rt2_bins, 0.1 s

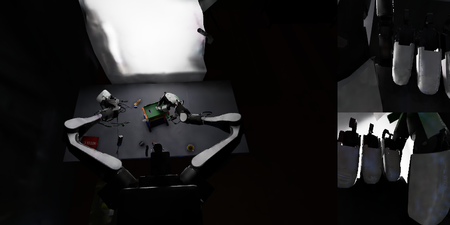R 456 -3 144, 3 97 -25, -100 3 -1, 0, tips 40 85 66, 40 60 72, 24 76 9, 40 74 -4, 55 73 -17. L 552 301 90, 64 -51 -57, 64 77 3, 24, tips 33 -96 72, 32 -46 74, 19 -71 12, 33 -72 -1, 47 -71 -13. Camera -169 -33 1194, 48 -3 -88, -4 -100 1

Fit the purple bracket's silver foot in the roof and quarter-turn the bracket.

0 128 128 128 128 128 128 255 128 128 128 128 128 128 128 128 128 128 128 128 128 128 128 128 129 128 128 128 128 176 128 128 128 128 128 128 128 128 128 128 128 128 128 128 128
